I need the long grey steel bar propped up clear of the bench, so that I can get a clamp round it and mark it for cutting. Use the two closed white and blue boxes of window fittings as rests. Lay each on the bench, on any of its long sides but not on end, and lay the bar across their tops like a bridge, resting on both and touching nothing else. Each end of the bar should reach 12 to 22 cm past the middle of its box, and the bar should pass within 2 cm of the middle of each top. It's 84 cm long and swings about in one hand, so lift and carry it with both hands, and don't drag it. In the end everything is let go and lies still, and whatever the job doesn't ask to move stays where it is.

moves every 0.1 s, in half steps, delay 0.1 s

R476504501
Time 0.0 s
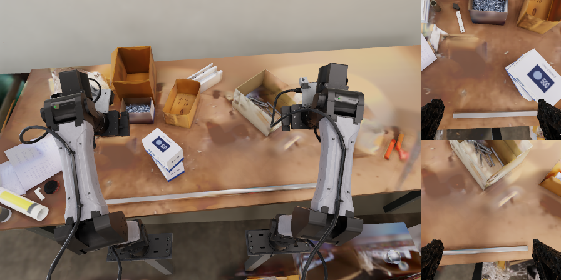C558 R568656360499588548600498505094 L430658354500589546600497506094

R452510501500498500500
R413518501500490500500
R396518499502488498500
R373516499506482499500
R362512497508480499500
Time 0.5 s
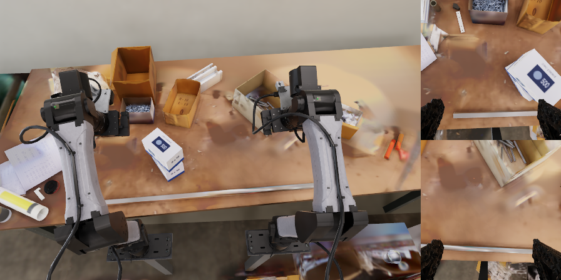C558 R552661360493590543598499517094 L430658354500589546600497506094

R354514497508478501500
R351518500506478501500
R349528504502478500500
R346538508500476500500
R344532508500474500500
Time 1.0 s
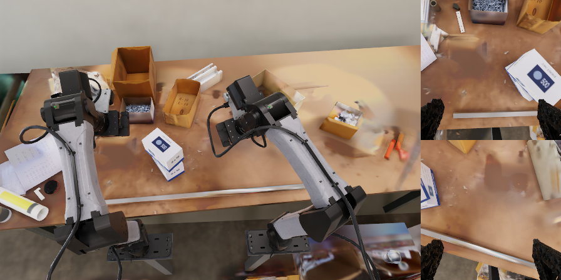C558 R519667356483591538591499542094 L430658354500589546600497506094

R340522507504472502500
R336516509506472505500
R334514509505470507500
R344520512506472505500
R352526512503472506500
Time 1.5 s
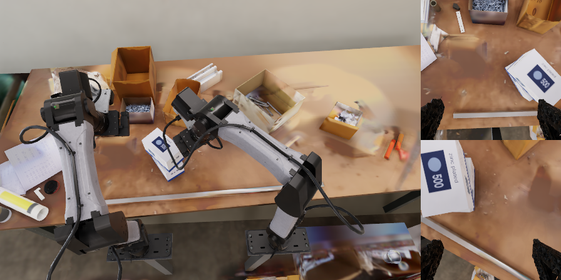C558 R487677354478593530579499562094 L430658354500589546600497506094

R378530513503474506500
R396530513503476506500
R428526511502480504500
R449524509502484504500
R467510505502488504500
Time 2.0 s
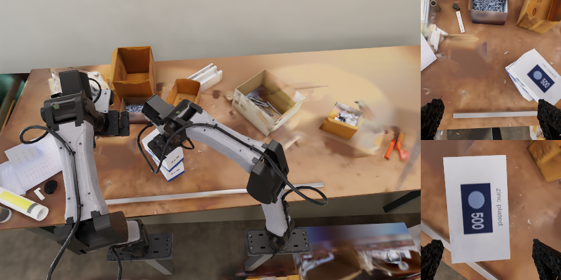C558 R469686356476593526571499570094 L430658354500589546600497506094

R476500501502490504500
R480498500502492504500
R482498500502492504500
R482500500500494504500
R484500498500494502500
